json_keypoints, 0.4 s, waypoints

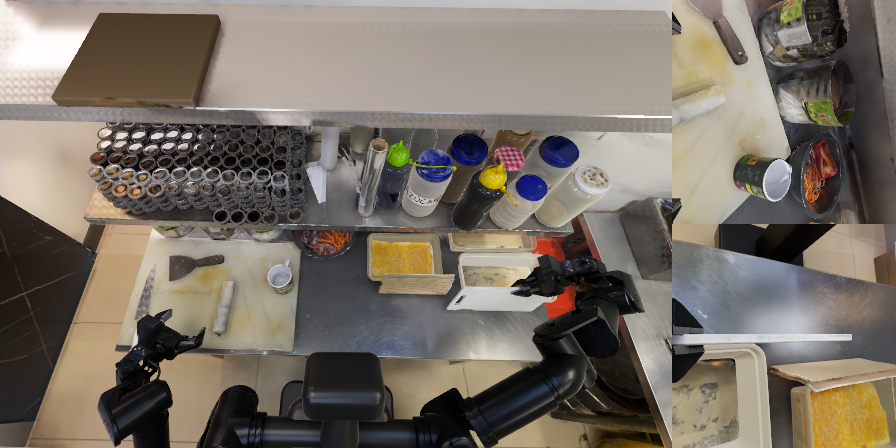R 378 -550 185, -9 60 -79, 99 1 -11, 8. L 259 428 236, 76 -32 -57, -41 -91 -3, 107. Camera 75 9 1210, 45 1 -89, 3 -100 0
{"right": {"points": [388.9, -622.9, 280.3, 364.2, -550.6, 186.7, 391.7, -550.4, 183.7]}, "left": {"points": [167.7, 465.9, 304.5, 233.1, 370.0, 234.4, 284.6, 485.6, 238.5]}}

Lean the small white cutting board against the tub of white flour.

{"right": {"points": [389.1, -623.4, 278.7, 357.4, -551.3, 185.8, 398.2, -550.9, 181.3]}}
